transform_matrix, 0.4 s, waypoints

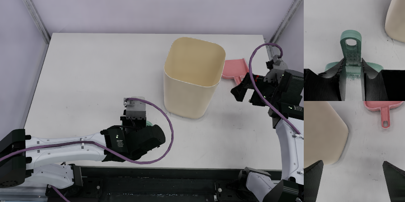R 310 -310 200, 81 22 -54, 6 -95 -30, 96. L 212 83 174, 93 1 -36, 0 -100 -3, 24. Camera -173 12 956, 50 2 -87, 2 -100 -1
right matrix: 0.577 0.063 0.814 0.310 -0.213 -0.951 0.224 -0.310 0.789 -0.303 -0.535 0.200; gripper: 0.096
left matrix: 0.364 0.001 0.932 0.212 -0.024 -1.000 0.011 0.083 0.931 -0.026 -0.363 0.174; gripper: 0.024

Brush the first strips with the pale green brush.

right matrix: 0.577 0.070 0.813 0.390 -0.090 -0.985 0.148 -0.332 0.811 -0.159 -0.562 0.150; gripper: 0.083
left matrix: 0.723 -0.042 0.690 0.224 -0.101 -0.994 0.046 0.075 0.684 -0.103 -0.722 0.127; gripper: 0.000
